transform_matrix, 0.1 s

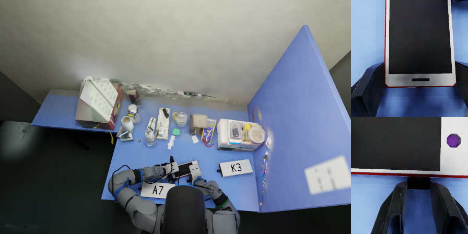R 213 -55 18, 48 18 -86, 35 -94 0, 23. L 226 48 15, 21 -59 -78, -94 -34 1, 69. Camera 6 42 1026, 50 2 -87, 8 -100 2
right matrix: 0.804 0.346 0.483 0.213 0.298 -0.938 0.177 -0.055 0.514 0.001 -0.858 0.018; gripper: 0.023
left matrix: 0.270 -0.940 0.208 0.226 -0.729 -0.341 -0.594 0.048 0.629 0.009 -0.777 0.015; gripper: 0.069

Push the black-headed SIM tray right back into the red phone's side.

right matrix: 0.807 0.345 0.479 0.219 0.291 -0.939 0.185 -0.054 0.514 -0.010 -0.858 0.019; gripper: 0.013
left matrix: 0.271 -0.940 0.206 0.226 -0.729 -0.340 -0.594 0.049 0.628 0.011 -0.778 0.015; gripper: 0.058
